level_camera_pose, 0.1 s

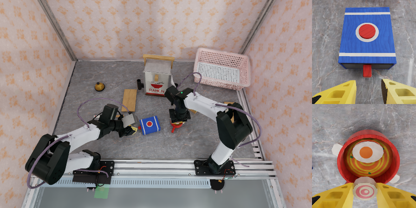R 124 867 399, -1 100 -1, 99 1 11, 24. L -112 876 369, 71 66 23, 31 -1 -95, 27. Camera 939, 1 86 50, 100 -1 0
R531717350499600499599501511024 L472719342571566523531499405027

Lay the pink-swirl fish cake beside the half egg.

R531718351499600502599501511019 L472719342571566523531499405028
